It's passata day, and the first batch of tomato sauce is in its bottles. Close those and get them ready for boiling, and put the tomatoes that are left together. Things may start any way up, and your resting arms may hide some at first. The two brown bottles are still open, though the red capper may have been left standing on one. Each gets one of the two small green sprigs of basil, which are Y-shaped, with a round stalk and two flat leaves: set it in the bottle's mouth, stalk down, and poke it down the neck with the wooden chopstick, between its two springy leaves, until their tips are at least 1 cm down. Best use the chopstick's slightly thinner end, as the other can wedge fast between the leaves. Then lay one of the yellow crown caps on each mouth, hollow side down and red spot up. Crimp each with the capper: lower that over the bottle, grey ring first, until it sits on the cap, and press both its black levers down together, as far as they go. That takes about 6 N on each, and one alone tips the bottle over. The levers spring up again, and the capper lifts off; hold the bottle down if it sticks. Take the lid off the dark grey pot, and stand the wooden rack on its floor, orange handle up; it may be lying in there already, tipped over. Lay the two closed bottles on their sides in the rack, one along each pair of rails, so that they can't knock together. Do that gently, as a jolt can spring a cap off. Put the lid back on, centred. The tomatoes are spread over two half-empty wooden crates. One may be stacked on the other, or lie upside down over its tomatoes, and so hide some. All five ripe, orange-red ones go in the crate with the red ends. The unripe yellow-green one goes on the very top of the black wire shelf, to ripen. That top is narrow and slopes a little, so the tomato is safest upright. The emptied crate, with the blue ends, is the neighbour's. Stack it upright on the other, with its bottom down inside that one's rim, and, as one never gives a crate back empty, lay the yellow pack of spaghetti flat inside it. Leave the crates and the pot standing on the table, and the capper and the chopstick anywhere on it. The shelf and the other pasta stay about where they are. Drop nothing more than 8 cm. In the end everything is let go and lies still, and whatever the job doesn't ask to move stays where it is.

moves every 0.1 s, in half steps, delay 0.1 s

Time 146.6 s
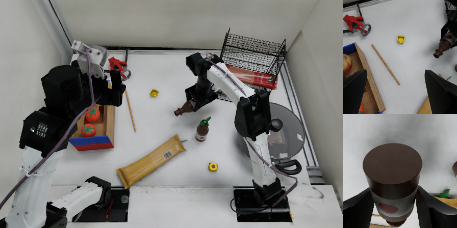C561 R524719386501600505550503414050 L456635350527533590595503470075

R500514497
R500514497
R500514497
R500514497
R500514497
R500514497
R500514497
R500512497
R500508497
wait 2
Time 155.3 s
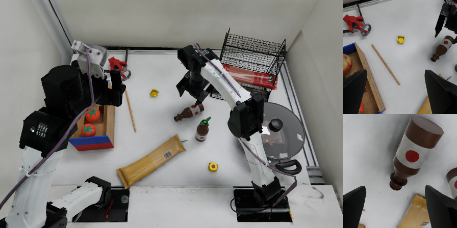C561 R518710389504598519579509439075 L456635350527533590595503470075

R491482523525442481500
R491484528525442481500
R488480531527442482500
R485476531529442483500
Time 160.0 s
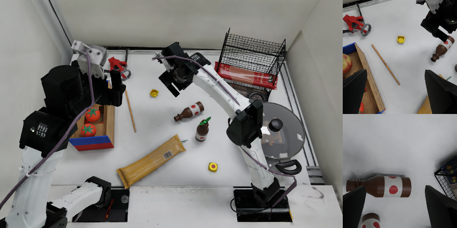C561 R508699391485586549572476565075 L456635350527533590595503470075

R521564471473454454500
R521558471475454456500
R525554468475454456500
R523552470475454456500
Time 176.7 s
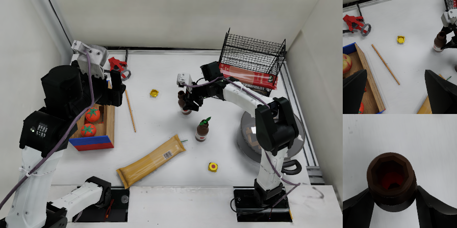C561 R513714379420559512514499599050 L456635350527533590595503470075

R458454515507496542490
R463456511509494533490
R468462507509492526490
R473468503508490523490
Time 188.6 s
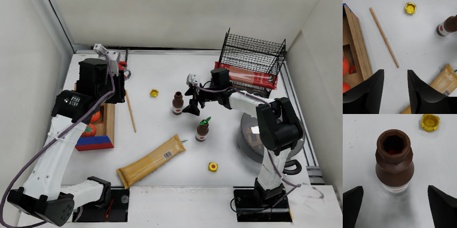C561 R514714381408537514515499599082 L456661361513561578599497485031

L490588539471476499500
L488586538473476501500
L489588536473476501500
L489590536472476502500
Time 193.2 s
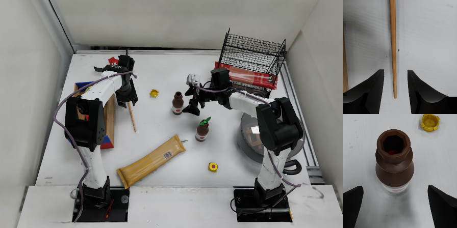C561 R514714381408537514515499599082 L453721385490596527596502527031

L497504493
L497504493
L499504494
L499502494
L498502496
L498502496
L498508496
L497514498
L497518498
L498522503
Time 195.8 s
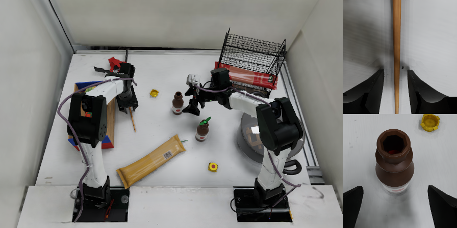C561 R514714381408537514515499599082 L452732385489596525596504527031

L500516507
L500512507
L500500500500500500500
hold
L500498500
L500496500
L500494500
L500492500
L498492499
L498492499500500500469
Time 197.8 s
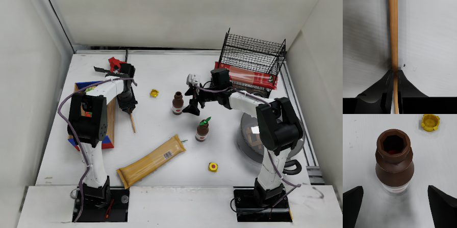C561 R514714381408537514515499599082 L452732383489597522596505527006

L505404506507502500495
L503426502507502500495
L500446500
L502460501
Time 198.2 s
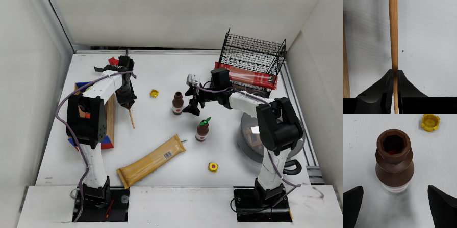C561 R514714381408537514515499599082 L452724384489597522596505527006

L502462504507500500495
L503462510508502499495
L503462510508502499495
L504462512510502500495
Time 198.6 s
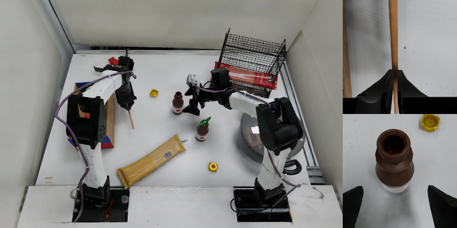C561 R514714381408537514515499599082 L452723383489597520596505527006

L506462512510502500495
L505462513511502498495
L504462512511502498495
L504462512511502498495
L505462513510502500495
L506462512510502500495
L505462513510502500495
L505462513511502498495
L504462515511502498495
L505462513511502498495
L505462513511502498495
L505462513511502498495
L505462513511502498495
L507462515511502498495
L508462513511502498495
L505464513510502500495
L505468511508502499495
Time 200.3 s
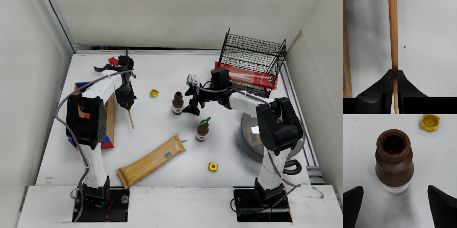C561 R514714381408537514515499599082 L452722383489597521596505527006

L503470510508502499495
L501472508507502500495
L501472508507502500495
R497488498498502496500 L510466500511506498495
R492476497499504494500 L516460491517510497495
R488452496499510492500 L527448472526518494495
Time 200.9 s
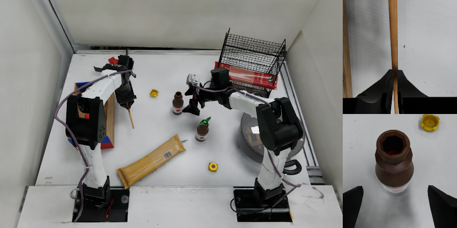C561 R514713381408537514515499599082 L452721383489597522596505528006

R488432496498518486500 L540444457535528492495
R485408494500524483500 L552440451541534490495
R483388493501526481500 L555438456545538488495
R488386489501530481500 L556438461548538487495
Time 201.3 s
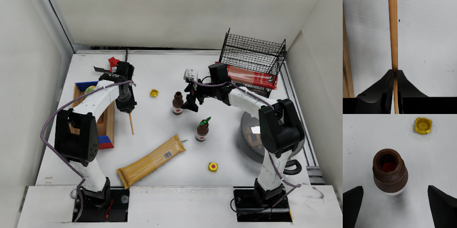C561 R512706382411542519520498598082 L456715373494594535598499518006

R498400486498532482500 L555440463548538487495
R516428467495536487500 L556442461548538487495
R527446451494538491500 L557442460548540487495
R540458433497540498500 L556442459548540487495
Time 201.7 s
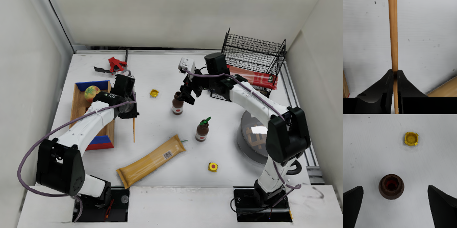C561 R509691381417546530531494595082 L462707363507585553600491501006

R548470421499542504500 L556440459548538487495
R549478420501542508500 L555440456548538487495
R546474427506542512500 L557440454547538489495
R543468435511544515500 L557440454547536489495
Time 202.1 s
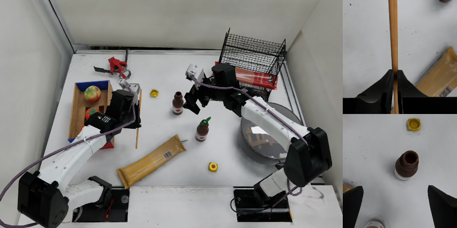C561 R515687369423547542546496589082 L469700353523571567597487481006

R542466437513544516500 L557440457545534488495
R544466438513544516500 L563440469546532486495
R545466439511544515500 L569438478546528483495
R547470443510546517500 L579436492547526482495
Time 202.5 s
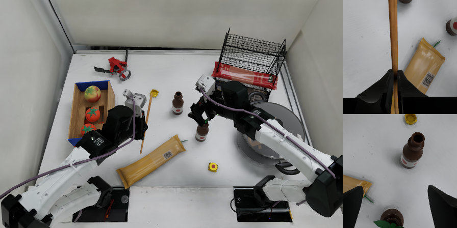C561 R520682356428541556559495580082 L477692343541555573591486460006

R550478442509546516500 L583434500547522479495
R544492462505538511500 L564442510538514480495
R546498462503540510500 L565438511539514479495
R551504458500542507500 L571430510542514475495
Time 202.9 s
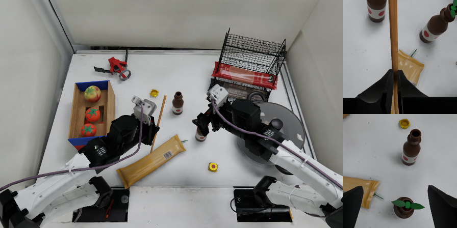C561 R524676347433531568570496571082 L487687340554540574583486446006

R545516460498534503500 L562440509537512479495
R553508456500538507500 L571436503538516478495
R559508458500542507500 L573432504540516474495
R551518465498538503500 L561440504535514478495
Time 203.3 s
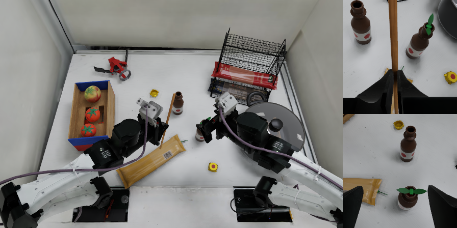C561 R527673340439527574577498564082 L495683340562527574578487439006

R553514459499538504500 L570436498536516476495
R561514465500544503500 L573426497541518473495
R557516471500540503500 L564436496536516476495
R552520478500536500500 L566434493537518475495
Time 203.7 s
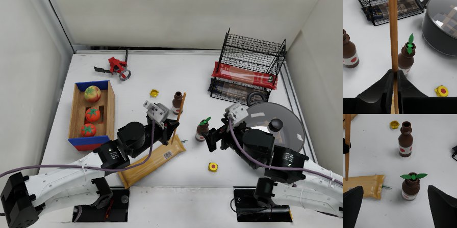C561 R531670330445522581583502556082 L506677339570511570571490430006

R553518493501536498500 L565426491538518473495
R546516498501532498500 L561430489536518474495
R534512497503524500500 L559436485533518477495
R530508506503520500500 L549438486533516477495
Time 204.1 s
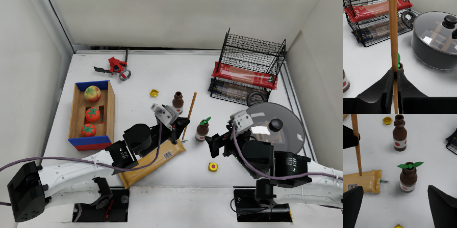C561 R535671327453523585588503548082 L514672339575497566566493425006

R526506508503518500500 L546440483529516479495
R521506508503514500500 L540446484528516481495
R520504507503512500500 L533448484524514483495
R518504505503512500500 L526452487520512485495
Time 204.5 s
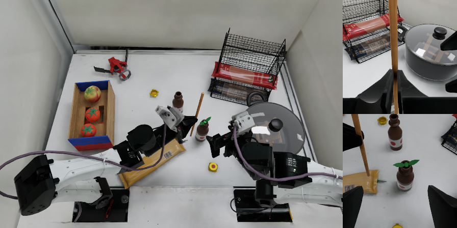C561 R536671328456522587589503545082 L520669339578487561561496421006

R517504504503510500500 L525454486519510487495
R517504504503510500500 L525454486518510485495
R517504504503510500500 L526454487518510485495
R517504504503510500500 L526454487518510485495
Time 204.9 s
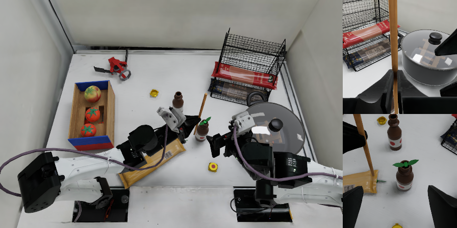C561 R536671328456522587589503545082 L522668338580483558559498419006

R517504504503510500500 L522452489518508485495
R517504504503510500500 L518452488516508487495
R517504504503510500500 L512452489515506486495
R514504505503508500500 L511454491514506488495
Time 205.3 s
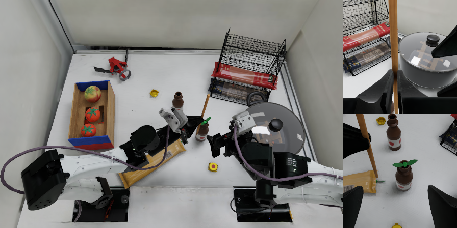C561 R536671328457522588590503544082 L524668338581481556557499418006

R510506502501506498500 L511456491512504489495
R506508502 L511460491511504491495
R503510500 L510462492511504491495
R500510500 L510462492511504491495
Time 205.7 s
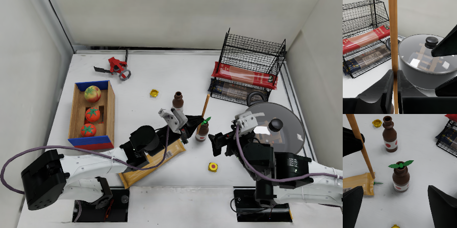C561 R538671328459521589591503541082 L524667338581479555557500417006

R500510500 L510462492511504491495
R500510500 L510462492511504491495
R500508500 L510462492510504490495
R500510500 L510462492510504490495
R500508500 L509466494509504491495
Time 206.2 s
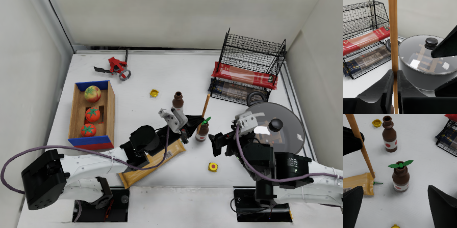C561 R538671328459521589591503541082 L524666338581478555556500417006

R500508500 L507472493507502493495
R500508500 L507476493507502493495
R500510500 L506476495506502495495
R500508500 L505476496506502495495
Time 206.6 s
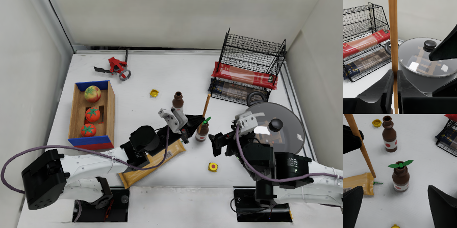C561 R538671328460521589591503541082 L525665337581477554556500417006

R500508500 L504478498506502495495
R500508500 L504478498506502495495
R500508500 L504478498506502495495
R500508500 L504478498506502495495
R500508500 L504478498506502495495
R500508500 L504480498506500495495
R500508500 L503486500
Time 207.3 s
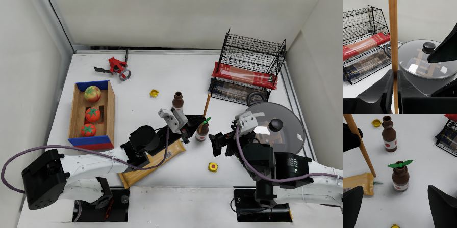C561 R538671328460521589591503541082 L525663337581475553555501417006

R500506500 L503494500
hold
hold
hold
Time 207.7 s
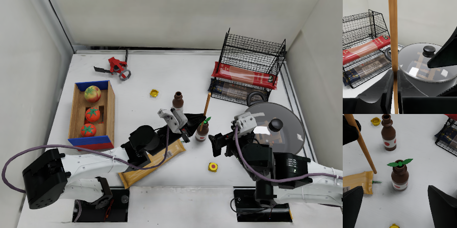C561 R538672328460522589591502541082 L525662337580473553555501417006

hold
L503500510
L505498521
L513498541
L519498553497500500495
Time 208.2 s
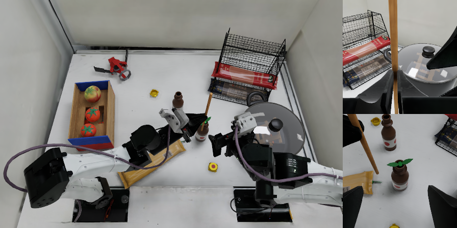C561 R538672328460522589591502541082 L527662338581473552555502416006

L520498563
L520500555
L516500540
L511506530
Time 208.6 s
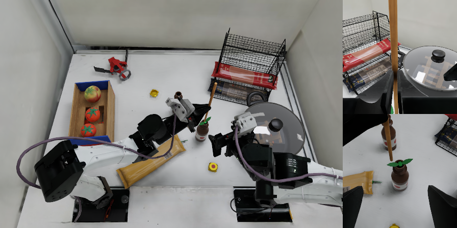C561 R538672328460522589591502541082 L530662347580474554556503417006

L508510523
L503510519
L501512513
L497510508
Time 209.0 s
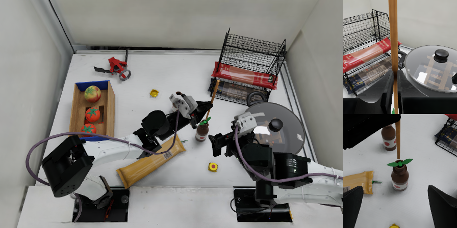C561 R538672328460522589591502541082 L532664350581475553555503417006

L495512507
L494516505
L494524505
L491530506
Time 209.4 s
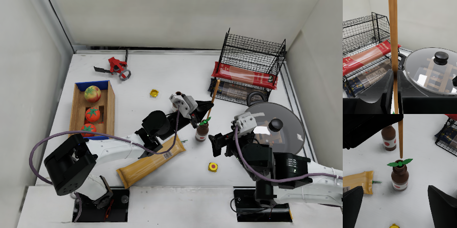C561 R538672328460522589591502541082 L533664350581472552555503416006

L491532506493500503495
L489532505492500504495
L489532505492500504495
L490530503492500504495
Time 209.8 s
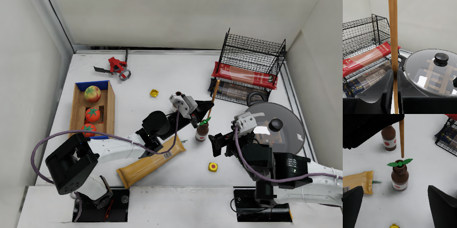C561 R538672328460522589591502541082 L533664351581471552555503416006

L490530503492498504495
L489532505492498504495
L489530505492498504495
L489530505492498504495
L489532505492498504495
L489532505492498504495
L489530505492498504495
L490532503492498504495
L489532505492498504495
L489532505492498504495
L489532505492498504495
L489532505492498504495
L489532505492498504495
L492526504492498504495
L494514505
L498506503
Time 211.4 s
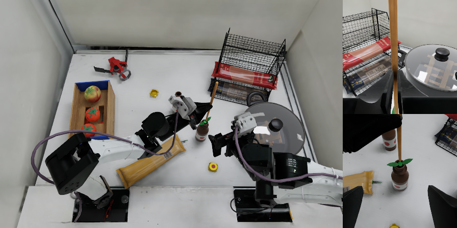C561 R538672328460522589591502541082 L532667351581474553555502416006

L498504503
L498504503
L498504503
L498504503
L498504503
L499504502
L499504502
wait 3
L500508500
L500512500
L500516500
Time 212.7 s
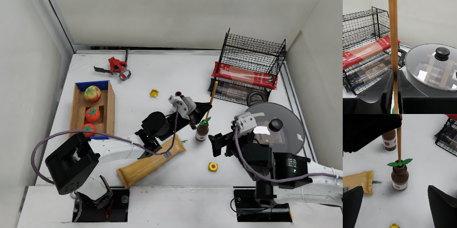C561 R538672328460522589591502541082 L532667351581474553555501416006

L500520500
L500520500
L500516500
L500510500
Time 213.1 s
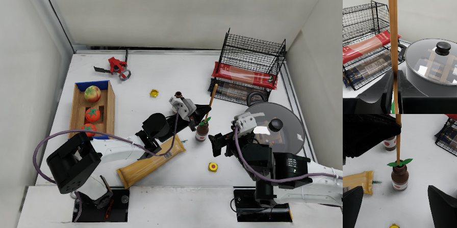C561 R538672328460522589591502541082 L532671351581477553555501416006

L500508500503500495495
L502512501
L502516501
L502520501
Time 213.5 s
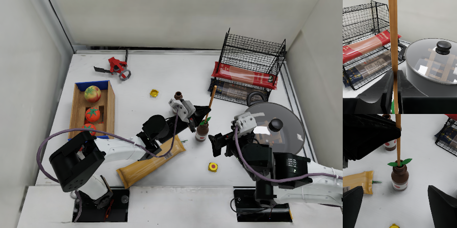C561 R538672328460522589591502541082 L532673351581475553555501416006

L500522500
L500522500
L500524500
L502528501
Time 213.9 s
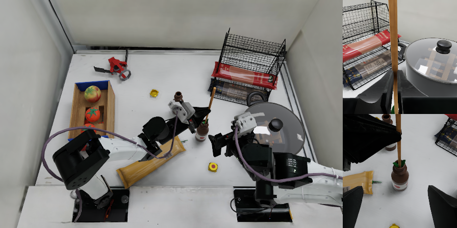C561 R538672328460522589591502541082 L532675351581474553555501416006

L502528501
L500522500
L500512500
L498508499505500496495
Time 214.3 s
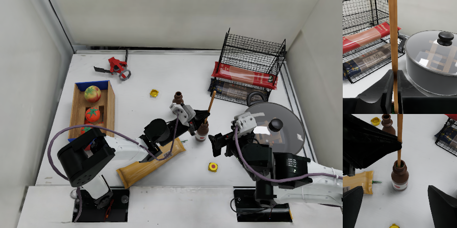C561 R538672328460522589591502541082 L532680351581477553555501416006

L500508500505500496495
L500510500505500496495
L500510500505500496495
L499510502505500496495
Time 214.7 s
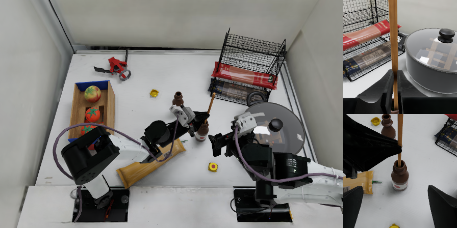C561 R538672328460522589591502541082 L532683351581477553555501416006

L497508500505500496495
L497506500505500496495
L497508500
L500512500
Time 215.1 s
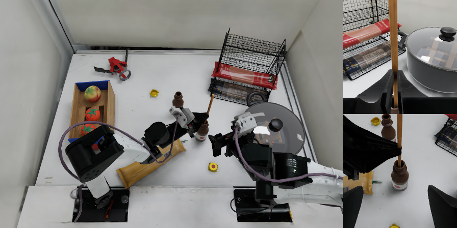C561 R538672328460522589591502541082 L532685351581476553555501417006

L500518500
L501518498
L501518498
L501518498
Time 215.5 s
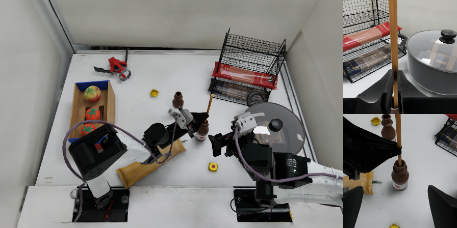C561 R538672328460522589591502541082 L532685351580473553555501417006

L501518498
L501518498
L503518500
L503518500
L503518500
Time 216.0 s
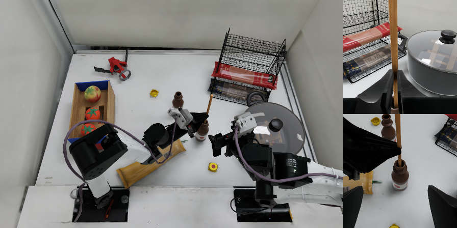C561 R538672328460522589591502541082 L532685351580473553555501417006

L503518500
L503518500
L501518498
L501518498
L501518498
L503518500
L503518500
L503516500
L503516500
L503516500
L503516500
L503516500
L503516500
L503516500
L503516500
L503516500
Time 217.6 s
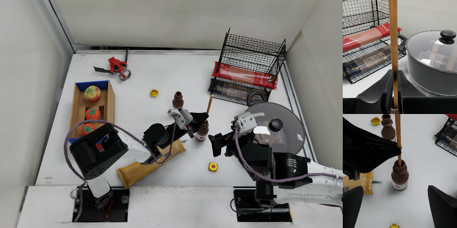C561 R538672328460522589591502541082 L532685351580472553555501417006

L500500500500500500495
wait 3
L502496501
L502494501
L507484500499500502495
L510476500498502503495
L512466501
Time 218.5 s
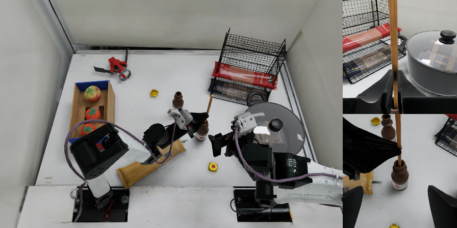C561 R538672328460522589591502541082 L532685351580472553555501417006

L512456501498500503495
L508444499
L507432497
L504418498505500493495
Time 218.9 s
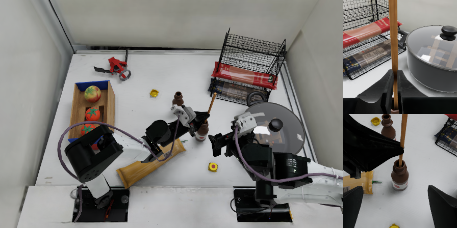C561 R538672328460522589591502541082 L533685352582479554555501417006

L501404498507500490495
L500386497509500487495
L498368496511500484495
L497354493513500482495
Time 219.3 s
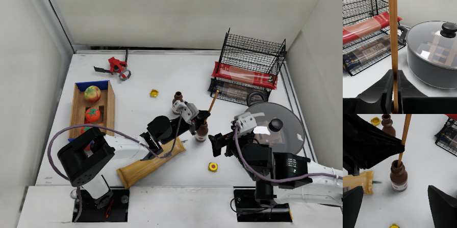C561 R538672328460522589591502541082 L533682352583485554555501416006

L493348493513500482495
L491348491513500482495
L490350490511500484495
L491366489511500484495
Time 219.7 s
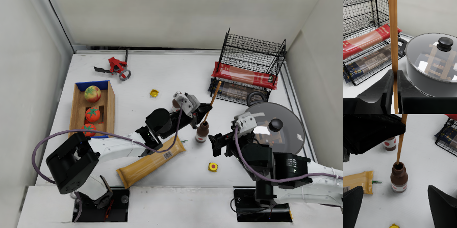C561 R538672328460522589591502541082 L533670352582483554555501416006

L491382489510500485495
L490404490510500485495
L491416491511498484495
L490418490513498482495
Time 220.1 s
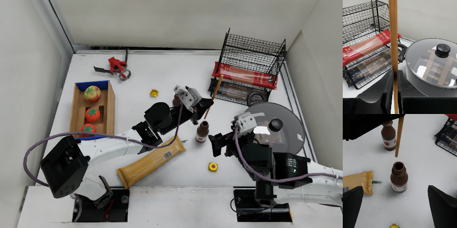C561 R538672328460522589591502541082 L533664352583485554555501416006

L491412489514500480495
L490410490515498479495
L490408490515498479495
L490404490516498477495
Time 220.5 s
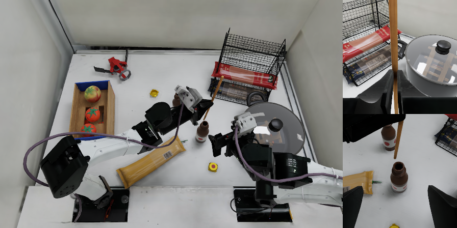C561 R538672328460522589591502541082 L533665352583487554555501416006

L490404490516498477495
L490404490516498477495
L490404490516498477495
L490404490516498477495
L490404490516498477495
L490404490516498477495
L491410491516500477495
L493430493513500482495
